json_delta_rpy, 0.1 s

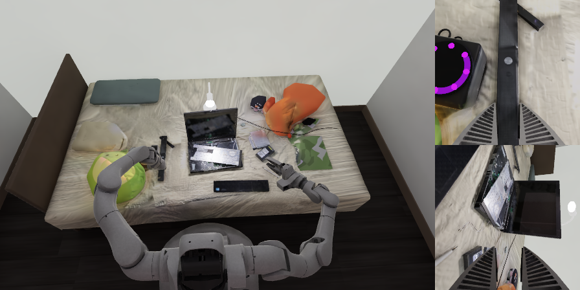R 579 -373 156, 77 55 -34, 27 20 94, 39. L 645 278 23, 31 0 -95, 0 -100 0, 34. Camera -137 -35 1422, 56 -3 -83, -5 -100 0

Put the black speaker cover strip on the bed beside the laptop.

{"right": {"grip": 0.33}, "left": {"position": {"x": -0.5, "y": 0.0, "z": 1.1}, "grip": 0.21}}
